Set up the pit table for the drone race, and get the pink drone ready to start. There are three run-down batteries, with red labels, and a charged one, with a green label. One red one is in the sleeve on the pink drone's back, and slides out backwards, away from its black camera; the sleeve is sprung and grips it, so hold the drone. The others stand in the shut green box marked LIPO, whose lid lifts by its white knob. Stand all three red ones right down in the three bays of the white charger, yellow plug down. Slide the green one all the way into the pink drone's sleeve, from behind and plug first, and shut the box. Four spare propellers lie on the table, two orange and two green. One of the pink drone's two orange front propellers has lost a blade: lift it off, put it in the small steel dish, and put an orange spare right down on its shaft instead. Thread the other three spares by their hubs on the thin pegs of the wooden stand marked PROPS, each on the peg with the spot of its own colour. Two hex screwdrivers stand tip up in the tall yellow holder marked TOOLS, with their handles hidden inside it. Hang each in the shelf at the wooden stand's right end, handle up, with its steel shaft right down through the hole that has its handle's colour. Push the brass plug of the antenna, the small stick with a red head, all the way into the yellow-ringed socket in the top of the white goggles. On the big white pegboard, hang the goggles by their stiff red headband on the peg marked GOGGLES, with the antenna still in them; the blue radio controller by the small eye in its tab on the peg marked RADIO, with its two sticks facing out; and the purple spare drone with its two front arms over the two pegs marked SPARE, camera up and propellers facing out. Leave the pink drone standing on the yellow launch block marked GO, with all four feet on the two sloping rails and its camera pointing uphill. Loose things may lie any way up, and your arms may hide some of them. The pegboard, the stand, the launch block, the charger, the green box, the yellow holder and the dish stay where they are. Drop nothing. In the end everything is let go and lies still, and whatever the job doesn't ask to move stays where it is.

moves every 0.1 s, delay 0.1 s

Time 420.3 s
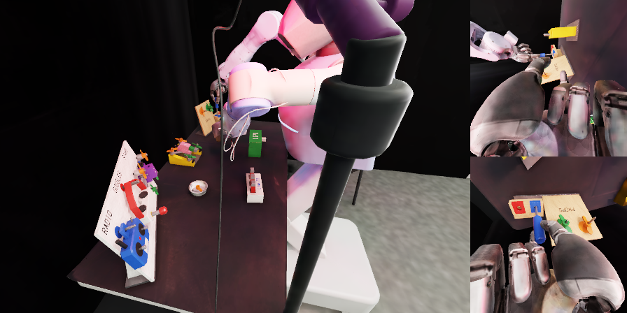C534 R471610569500600501535501406018e540507524 L487615494527533590428569497033e508541386

R500504499
R500504499
R500504499
R499504499
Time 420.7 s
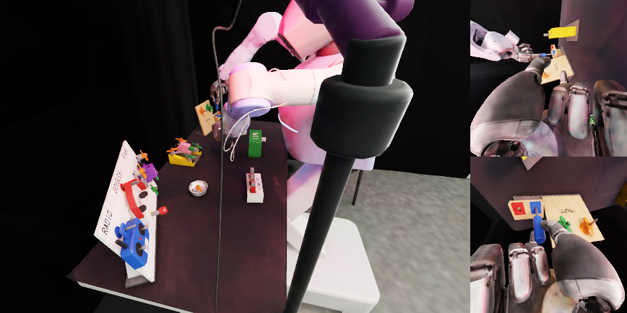C534 R471612569500600501535501406018e539508524 L487615494527533590428569497033e508541386

R499504500
R500504500
R500504499
R500504499
